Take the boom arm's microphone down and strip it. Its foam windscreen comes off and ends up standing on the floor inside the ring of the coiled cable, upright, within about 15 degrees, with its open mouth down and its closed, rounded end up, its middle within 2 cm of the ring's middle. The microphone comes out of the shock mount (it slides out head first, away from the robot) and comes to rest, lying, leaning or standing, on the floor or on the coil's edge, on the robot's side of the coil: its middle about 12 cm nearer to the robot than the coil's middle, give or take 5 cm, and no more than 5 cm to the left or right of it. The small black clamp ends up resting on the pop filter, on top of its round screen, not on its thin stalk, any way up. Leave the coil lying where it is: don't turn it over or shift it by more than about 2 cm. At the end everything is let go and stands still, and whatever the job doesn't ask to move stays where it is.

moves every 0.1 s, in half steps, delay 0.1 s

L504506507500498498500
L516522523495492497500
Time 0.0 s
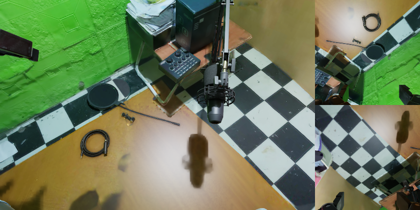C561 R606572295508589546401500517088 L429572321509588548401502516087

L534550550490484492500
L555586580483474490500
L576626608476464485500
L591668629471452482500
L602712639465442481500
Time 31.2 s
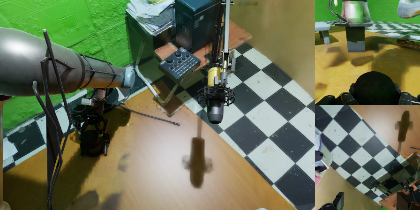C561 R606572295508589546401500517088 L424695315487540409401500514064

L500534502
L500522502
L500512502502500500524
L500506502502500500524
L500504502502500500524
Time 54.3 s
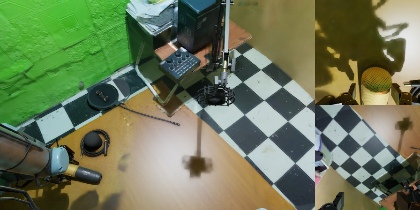C561 R606572295508589546401500517088 L408704288538591483522509597064

L480334527502500500523
L477318534502500500523
L482356527502500500523
L482350529500500500516
L488392519
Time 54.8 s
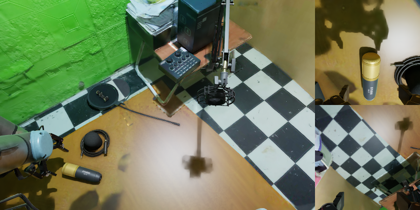C561 R606572295508589546401500517088 L405681293538591483522509597087

L491424514
L494456510
L497478505
L497490505
L499494502
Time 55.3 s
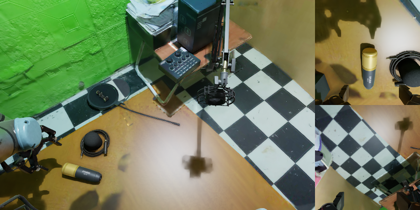C561 R606572295508589546401500517088 L404672294538591483522509597087

L499496502
hold
hold
hold
hold
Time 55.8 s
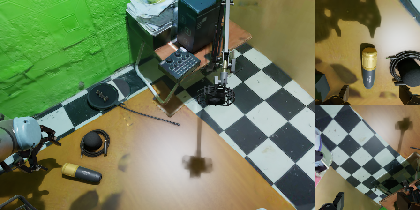C561 R606572295508589546401500517088 L404672294538591483522509597087

hold
hold
hold
hold
hold
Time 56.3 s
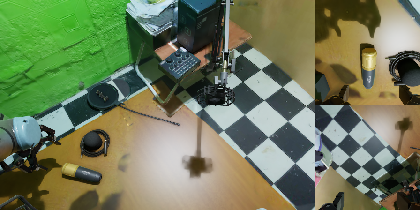C561 R606572295508589546401500517088 L404671294538591483522509597087

hold
hold
hold
hold
hold
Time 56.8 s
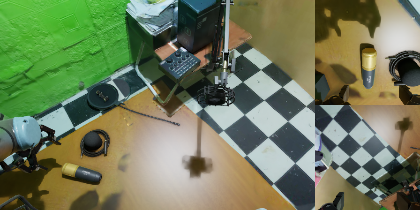C561 R606572295508589546401500517088 L404671294538591483522509597087

done
